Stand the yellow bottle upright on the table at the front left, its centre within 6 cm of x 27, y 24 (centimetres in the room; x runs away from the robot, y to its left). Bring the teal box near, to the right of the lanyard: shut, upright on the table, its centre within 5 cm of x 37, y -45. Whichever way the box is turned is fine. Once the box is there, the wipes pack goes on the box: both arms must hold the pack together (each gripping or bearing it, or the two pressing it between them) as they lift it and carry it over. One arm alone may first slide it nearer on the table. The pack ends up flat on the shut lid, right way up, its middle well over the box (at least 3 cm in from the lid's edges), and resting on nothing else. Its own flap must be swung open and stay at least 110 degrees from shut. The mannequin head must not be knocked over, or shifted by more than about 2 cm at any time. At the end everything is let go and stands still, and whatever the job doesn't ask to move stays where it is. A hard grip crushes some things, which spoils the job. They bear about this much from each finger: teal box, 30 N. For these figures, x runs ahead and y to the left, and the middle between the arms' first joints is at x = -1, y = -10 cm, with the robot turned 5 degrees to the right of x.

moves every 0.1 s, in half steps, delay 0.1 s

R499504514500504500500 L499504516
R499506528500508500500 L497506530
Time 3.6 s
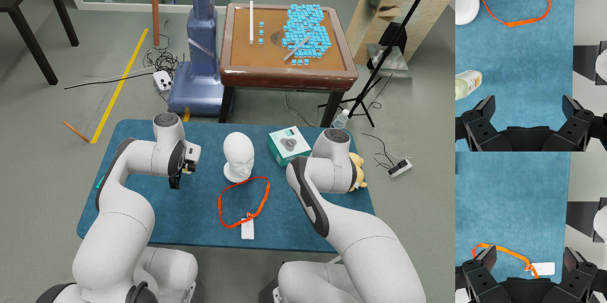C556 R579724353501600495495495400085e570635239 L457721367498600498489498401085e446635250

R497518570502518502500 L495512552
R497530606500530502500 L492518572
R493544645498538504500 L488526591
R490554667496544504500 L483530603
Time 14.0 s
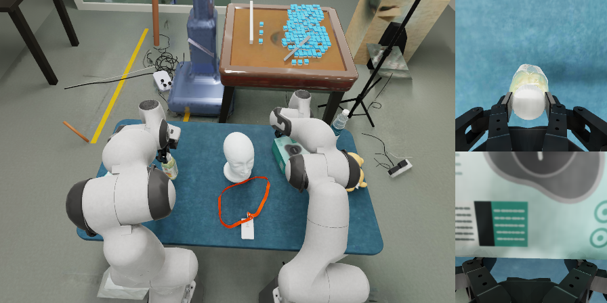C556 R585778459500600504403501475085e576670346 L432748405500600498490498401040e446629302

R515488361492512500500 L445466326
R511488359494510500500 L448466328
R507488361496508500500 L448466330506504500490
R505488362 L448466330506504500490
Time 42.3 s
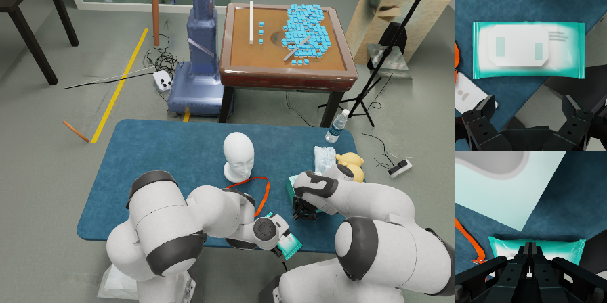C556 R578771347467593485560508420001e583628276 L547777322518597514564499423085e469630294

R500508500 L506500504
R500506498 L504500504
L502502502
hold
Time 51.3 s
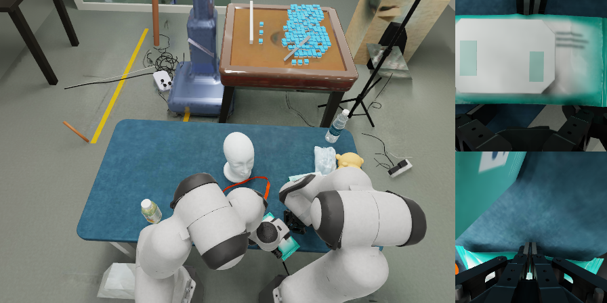C556 R570789339467593485560509420001e575630295 L551795325517598514562500421085e493641299

R489506489 L509484522
R489506489 L509484522
R489506489 L509484522
R489506489 L509484522
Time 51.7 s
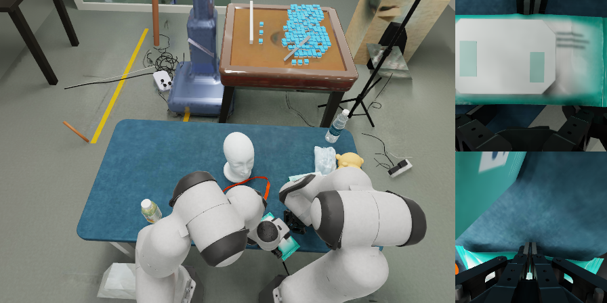C556 R570789339467593485560509420001e575630295 L551795325517598513562500421085e492641300

R489506489 L509484522
R489506489 L509484522
R489506489 L509484522
R489506489 L509484522
R489506489 L509484522
R489506489 L509484522
R489506489 L509484522
R489506489 L509484522
R489506489 L509484522
R489498489 L509476522
R491492488 L509470522
R492486490 L511462521
R491480488 L511456521
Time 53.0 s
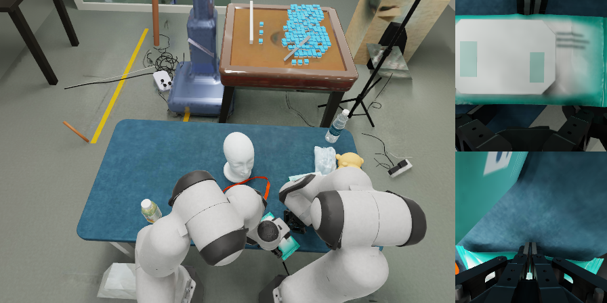C556 R571789339468593485560508421001e575630295 L551795325516598513562500422085e491641301

R489474485 L509454518
R485470481 L509452514
R481468479 L504452510
R479468475498502504499 L502452506
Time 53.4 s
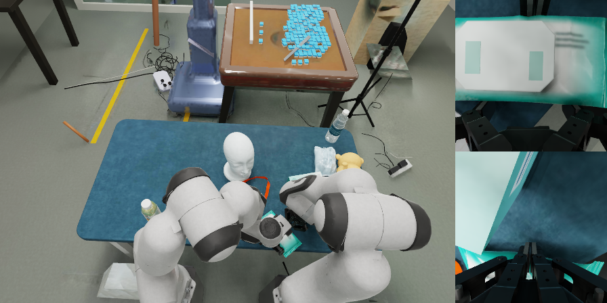C556 R572787341470594485561507421001e576629293 L552791327516598514563501422085e488639302

R477474471498502506499 L500458502
R474480469498504506499 L498464500
R474486469496504504499 L498470500
R476490469496502504499 L500474498
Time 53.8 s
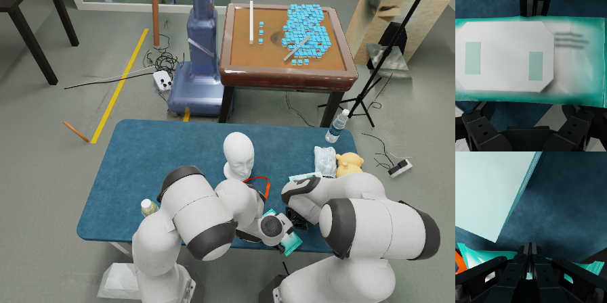C556 R573785342469594486561508421001e578629289 L552789328516598514563501422085e485638302

R476492469 L500476500
R476492469 L500476500
R479492471 L500478502
R479492475 L502478504
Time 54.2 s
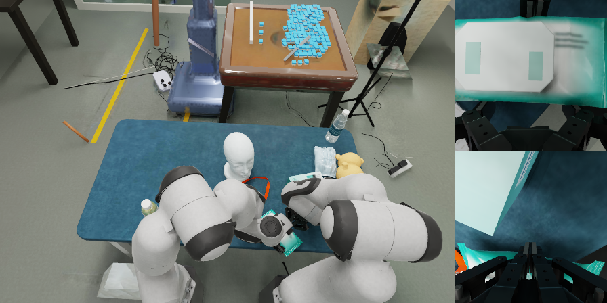C556 R572784341469594486561508421001e579628288 L552788327516598514562501422085e484637302

R481494475 L504480506
R481494477 L504480506
R483494477 L504482506
R483494477 L504482506
R483494477 L504482506
R483496477 L504482506
R483496477 L504482506
R483496477 L504482506
R483496477 L504482506
R483496477 L504482506
R483496477 L504482506
R483484479 L506472508
R485472481 L508460510
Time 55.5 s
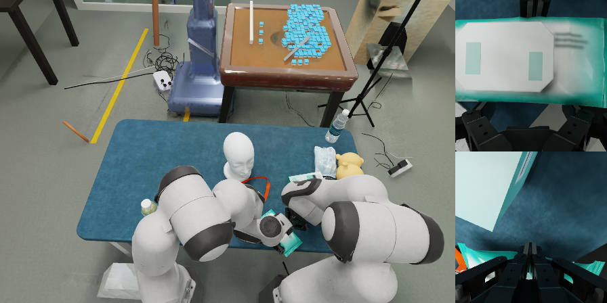C556 R572784341469594486561508421001e579628287 L552788327516598514563501422085e483637302

R485462483 L509450512
R483454485 L507442514
R481452485 L505440516
R481450485 L503440514
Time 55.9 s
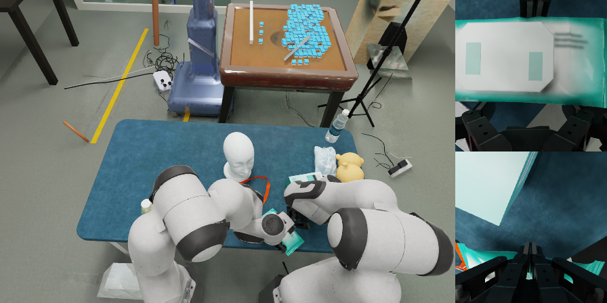C556 R573780341469594485561507421001e581628282 L553784327516598513563500422085e480635301

R481452485 L503440514
R481452485 L505442514
R481452485 L505442514
R483454485 L507442516
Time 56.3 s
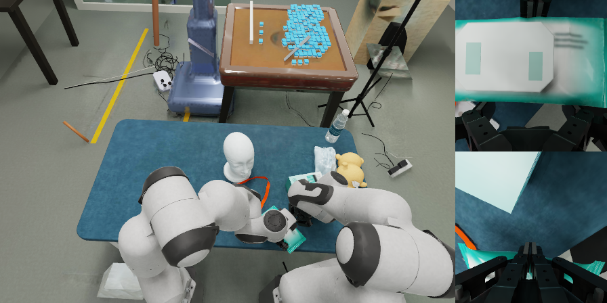C556 R574774342469594485560508421001e583628273 L553778328516598513563500422085e475632298

R483452487 L507442516
R485454487 L507442518
R485454489 L509444520
R488454491 L511444519
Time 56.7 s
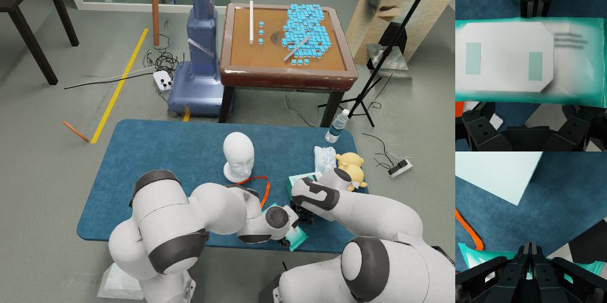C556 R574768342468594486560508421001e584628266 L554772329515598513563500422085e470630295

R490456494 L513446523
R494456496 L517448525
R498460500 L521450529
R502462504 L526454533
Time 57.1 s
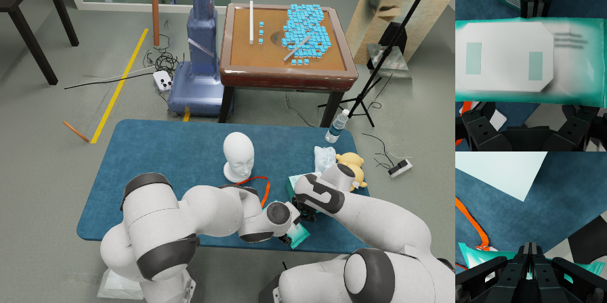C556 R575763344467593486560509420001e584629261 L554766330516598513563500422085e466629292

R506464508496506500499 L528456539502506496500
R512466509496512500499 L532458546502512496500
R517470513498516500499 L535464552502518496500
R519474517498518500499 L539468558504518496500
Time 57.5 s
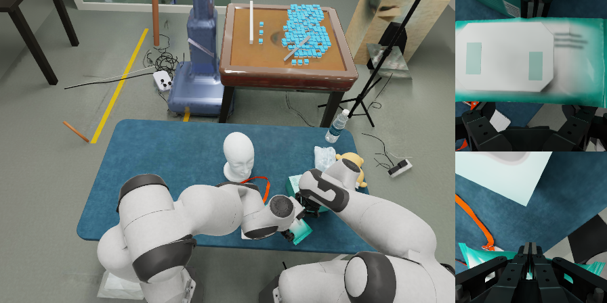C556 R578758346467593486557508418001e584629260 L557762333516598512560500420085e464629291

R521480521498520500499 L541476560504518496500
R521484523498520500499 L543484560502518496500
R521490525496520500499 L547494560502518496500
R521494527496518502499 L549500562502516496500
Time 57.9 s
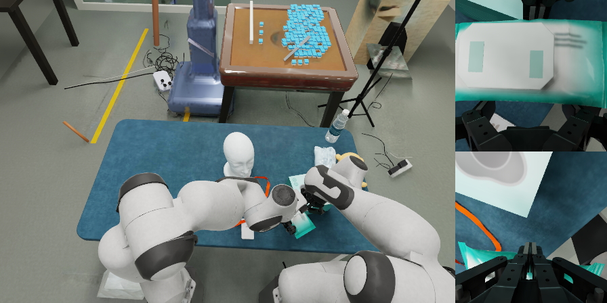C556 R582755350467594490549509414001e583629260 L560758340518598511551500414085e465629292

R524498531496518502499 L549504562502516496500
R522500533496518502499 L549506564502516498500
R520500535498520504499 L549506566502516498500
R520500537498520504499 L549506566502514498500
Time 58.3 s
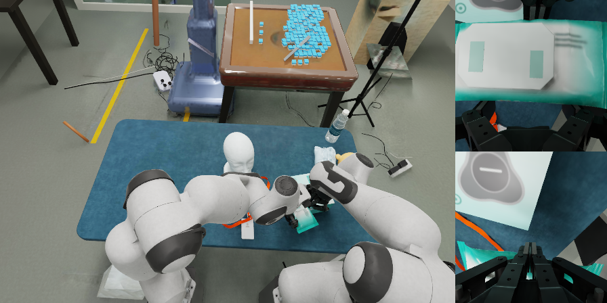C556 R588755353467594492543507410001e584628263 L564757346519598509543500410085e469630295

R520500539500522504499 L551508566502514498500
R518500539500522504499 L551508566502514498500
R518500541500522504499 L551508566502514498500
R518500541500520504499 L551508566502514496500
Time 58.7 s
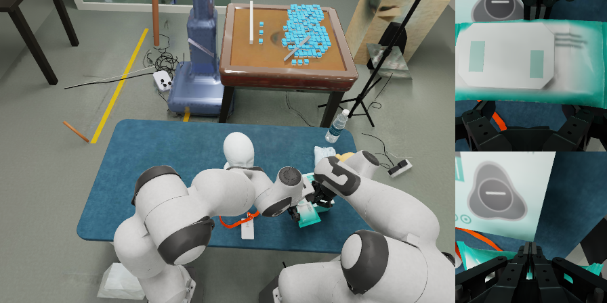C556 R593755358466594495534507406001e584628268 L568757352520598507535500406085e472632299

R518498541500520504499 L553508565502514496500
R518498541500520504499 L553508563502514496500
R518498541500522504499 L555510561502516498500
R518498541500522504499 L557510561502516498500
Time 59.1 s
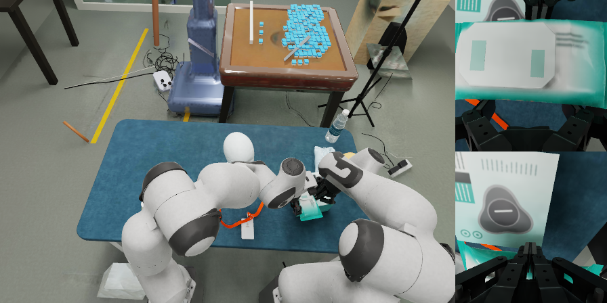C556 R597755362465594497526507404001e584628273 L572757359521598505526500404085e476634303

R518498543500522502499 L557510559500514498500
R518498545502520502499 L559510559500514496500
R518498545502520502499 L559512557500514496500
R518498545502520504499 L561512557502514496500
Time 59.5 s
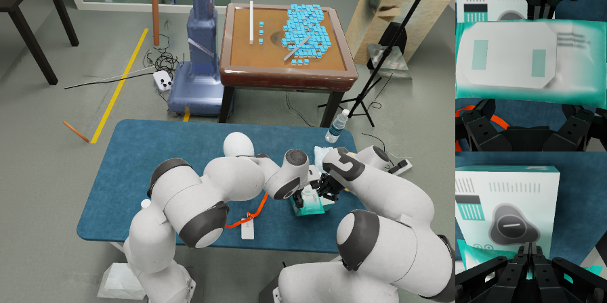C556 R602754367466594500518507402001e584628277 L577757366521598503518499402085e480637308

R518498545502522504499 L561512555502516496500
R518498547502522504499 L563514553502516496500
R516504545502520504499 L558520547500514498500
R512508541502516502499 L556526541500510498500
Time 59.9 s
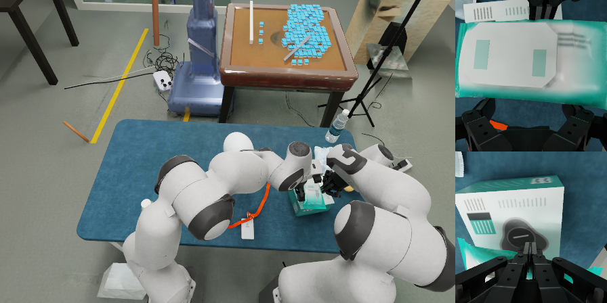C556 R606755371465594503509507401001e584628282 L581757373521598502509500400085e483640313

R506516538502512502499 L550534532500506498500
R502522534502508502499 L545540526
R497524530502506502499 L541542518
R495524528 L539542514
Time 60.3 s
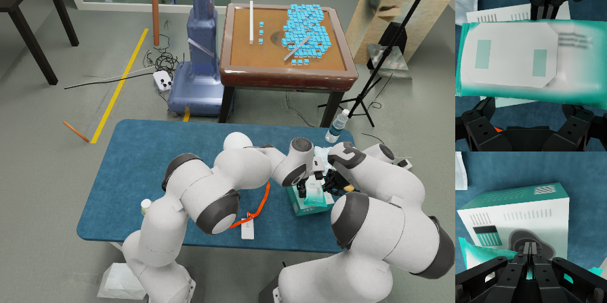C556 R609758374466594504504505400001e583629287 L584759378521598500505499400085e486643316

R491514526506502504499 L537534510
R489504525506500504499 L534524508
R487496525506500504499 L532516508504498496500
R487492523508500504499 L530512507504498494500
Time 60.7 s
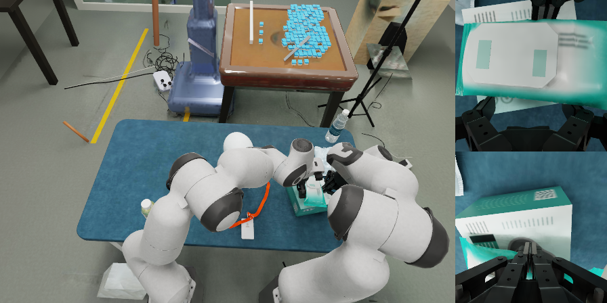C556 R610761374466594503503504400001e583630292 L585763378520598499505498400085e488645318

R485490523508500504499 L528510507504498494500
R483492521506500504499 L526510505504498496500
R483492521506500504499 L526510505504498496500
R483492521506500504499 L526510505504498496500
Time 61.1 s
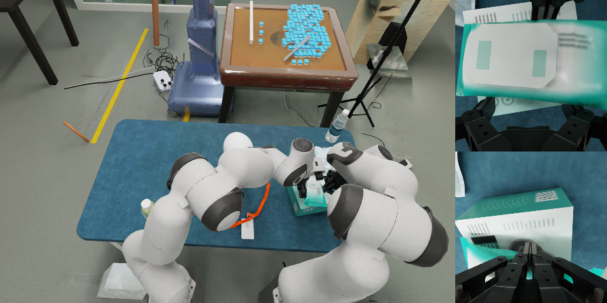C556 R611761375466594503503505400001e583630292 L585763379520598499505498400085e489646319

R481492519506500504499 L524510505504498496500
R481492519506500504499 L524510503504498496500
R481492519506500504499 L524510503504498496500
R481492519506500504499 L524510503504498496500
R481492519506500504499 L524510503504498496500
R481492519506500504499 L524510503504498496500
R481492519506500504499 L524510503504498496500
R481492519506500504499 L524510503504498496500
R481492519506500504499 L524510503504498496500
R481498519506500504499 L524518503504498496500
R481504519506500504499 L524526503504498496500
R481510519506500504499 L524534503504498496500
R481514519506500504499 L524538505504498496500
R481516519506500504499 L524540505504498496500
R479516521508500504499 L522540505504498496500
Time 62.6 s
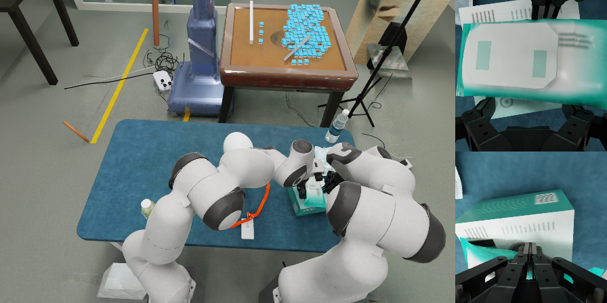C556 R611763375466594503503504400001e583630294 L586766379520598499505498400085e489647320

R479512521508500504499 L524532505506498494500
R479508519506500504499 L524522505506498494500
R487502519506500502499 L516514503506498496500
R493500518 L508508504506498496500
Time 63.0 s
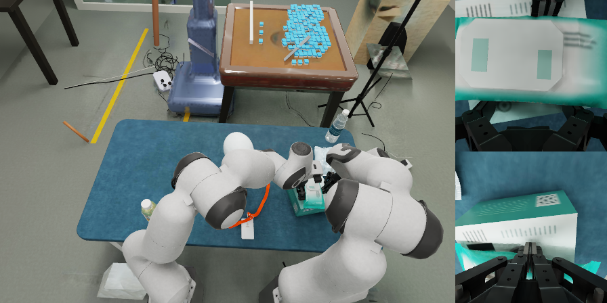C556 R611765375466594504502505400001e583631296 L586769379520598499505498400085e491648321

R499498518 L500506502506498496500
R505498520 L494504502504498496500
R513496519 L486502501504498496500
R521494519 L478500499
R527490519 L470496493
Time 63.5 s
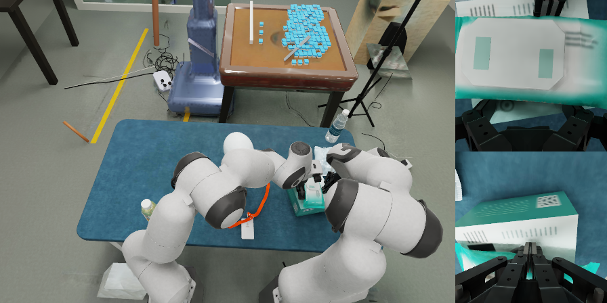C556 R612765375466594504503505400001e583631296 L586769380521598499506498400085e490648321

R533486520 L461492488
R529488523 L465492484
R523490523 L469494481
R517494521 L475498479
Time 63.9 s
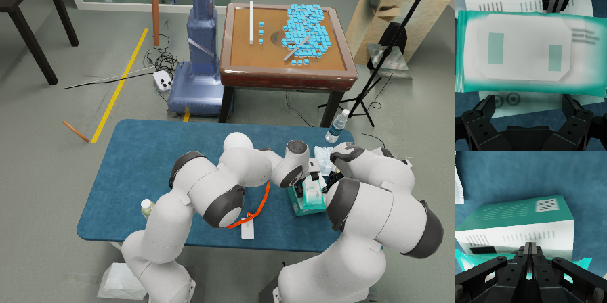C556 R614764375464593504503505400001e584631296 L584768381523597500506499400085e489647321

R515496521 L477504479
R515498519 L479506479
R513498519 L479508479
R511500513 L479506481
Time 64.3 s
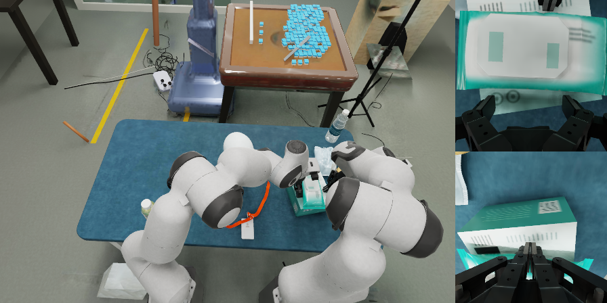C556 R615763376465593505503507400001e584631297 L583767381523597501506499400085e488646320

R506500508 L483504485
L490502492
L496500498
hold
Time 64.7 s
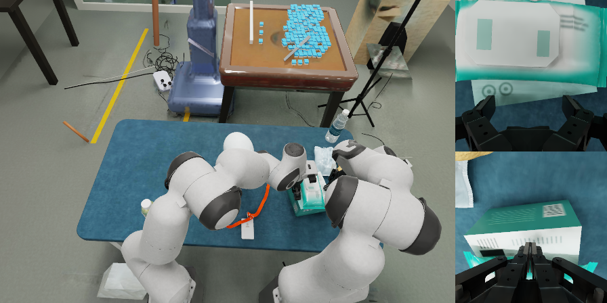C556 R616763378465593506503507400001e584631298 L581768378522597501506499400085e487645319

hold
L502502502
L502502502
L502502502
L502502502
L502502502
L502502502
L502502502
R502474494 L502496502500500500488
R506450490 L500488502500500500488
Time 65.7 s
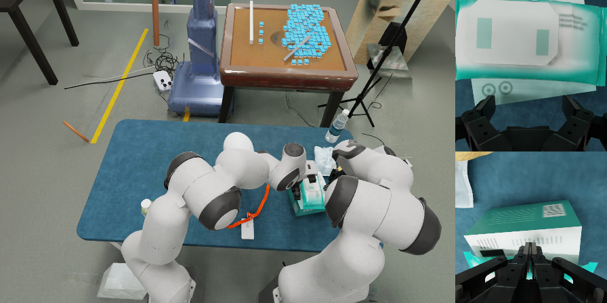C556 R616763378465593506503507400001e584631297 L580767378522597501506499400083e487645319

R499422480504502502499 L500482502500500500480
R488402467508504502499 L498474502500500500488
R458416454524514505499 L498470500500500500477
R427440441538522508499 L496466498500500500487
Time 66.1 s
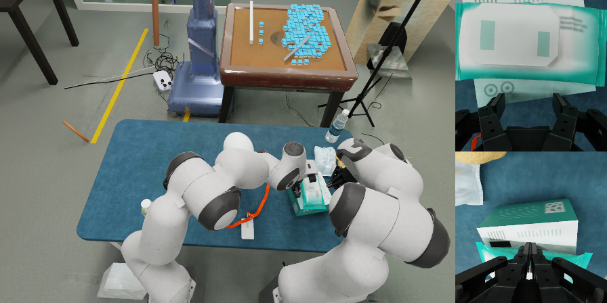C556 R617755378465593511501512401001e584630289 L581766379523597501506500400061e486644319

R403466431546526508499 L494466496498502502474
R386480429553528509499 L490468494498502502484
R393494439546522508499 L494472492496502500476
R406500455538516506499 L498476492496504496484
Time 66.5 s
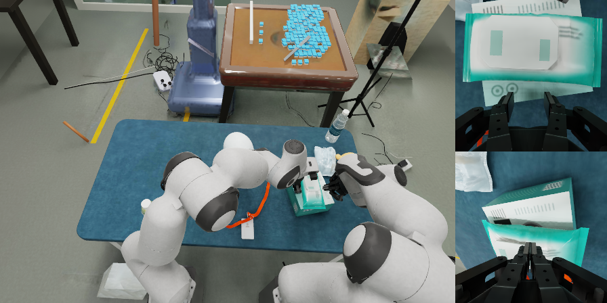C556 R608751371466587534488532406001e585628267 L581762380525597503506501400035e485643318

R429512471524508505499 L500478490496504494482
R449522484514502503499 L502480490498504494489
R470528493508500502499 L504484492498504492486
R482530499 L508486492500504490494
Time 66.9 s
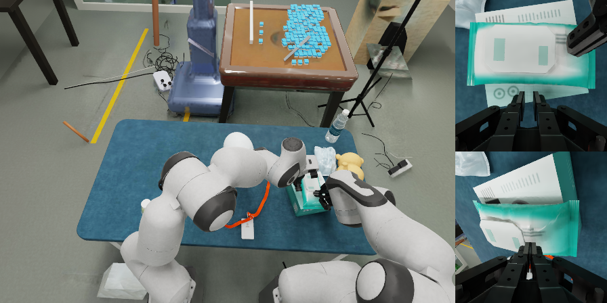C556 R599753366466582547482543412001e588631254 L582759380528596501504500400011e484642317

R488532503e518496535 L510488494499504488490
R492534502e512492545 L510490494501504488494
R496528502 L504494494502504492500
R496522500 L500496494
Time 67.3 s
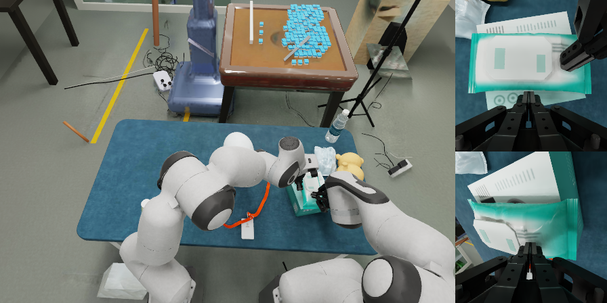C556 R597756366465580550480546413001e591631256 L585758380534594500502499400001e483642318

R496520500496496498499 L498498492
R496518500496496496499 L498498492
R496518500494496496499 L498498492
R496518500494496496499 L496496494
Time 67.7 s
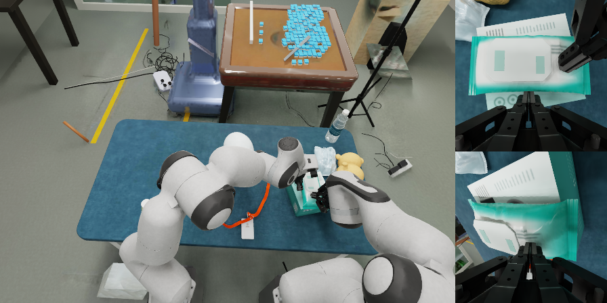C556 R597756366465579550480546413001e591631256 L585758380535594500502500400001e483642318

R496518500494496496499 L496496494
R496518500494496496499 L496496496
R496518500494496496499 L496496498
R496518500494496496499
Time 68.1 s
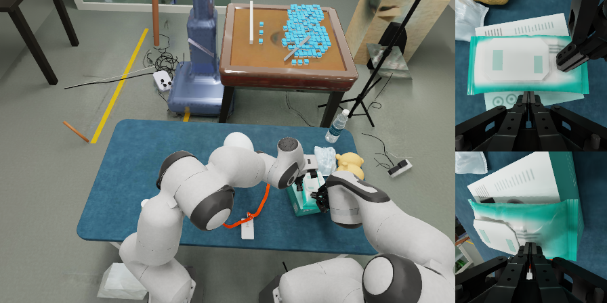C556 R597756366465579550480546413001e591631256 L585758379535594500501500400001e482642318

R496518500494496496499
R496518500494496496499
R496518500494496496499
R496518500494496496499
R496524500494496496499 L510506502500500504499
R496532500494496496499 L518512501498500506499
R496532500494496496499 L522512501498500506499
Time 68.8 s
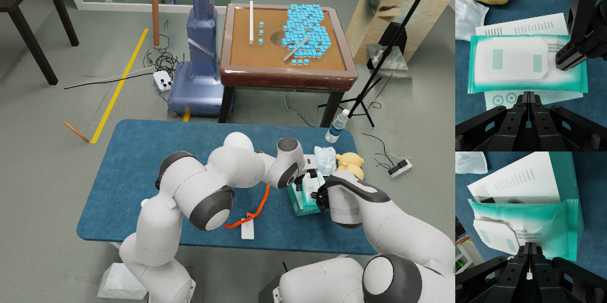C556 R597756367465579550480546414001e591631256 L584757379535594500501500400001e482642317

R496532498492496496499 L526510503498500506499
R498532496492496494499 L528510507498498506499
R498532494490496494499 L528510509498498508499
R498532494490496494499 L525510511500498500499
